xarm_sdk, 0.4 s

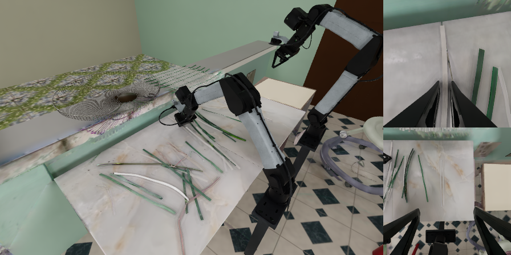R 273 -273 313, 43 0 -90, 1 -100 1, 98. L 560 134 18, 51 -10 -86, -19 -98 0, 22. Camera -22 710 617, 53 -60 -61, -75 -66 0
right.set_servo_cartesian([273.0, -272.9, 312.6, 179.6, -25.7, 0.6])
right.set_gripper_position(850)
left.set_servo_cartesian([560.1, 133.9, 17.7, 179.8, -31.1, -10.7])
left.set_gripper_position(190)

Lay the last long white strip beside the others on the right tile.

right.set_servo_cartesian([273.2, -272.8, 312.7, 179.6, -25.8, 0.6])
left.set_servo_cartesian([559.9, 133.5, 2.8, 179.8, -30.6, -10.2])
left.set_gripper_position(118)
